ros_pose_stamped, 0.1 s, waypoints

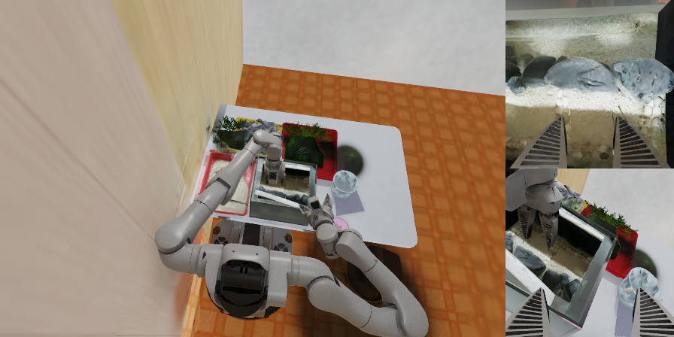R 365 -271 255, 75 0 -66, 32 -87 36, 119. L 526 -98 102, 1 -10 -99, 3 99 -10, 68. Camera -177 -24 1373, 52 4 -85, 10 -99 2
right_pose: {position: {x: 0.3647, y: -0.2705, z: 0.2546}, orientation: {x: 0.882, y: 0.229, z: 0.399, w: 0.101}}
right_gripper: {position: 0.1187}
left_pose: {position: {x: 0.5263, y: -0.0975, z: 0.1019}, orientation: {x: 0.017, y: 0.998, z: -0.052, w: 0.005}}
left_gripper: {position: 0.0681}

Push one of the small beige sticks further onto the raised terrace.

left_pose: {position: {x: 0.5224, y: -0.0976, z: 0.1023}, orientation: {x: 0.016, y: 0.999, z: -0.041, w: 0.009}}
left_gripper: {position: 0.0738}
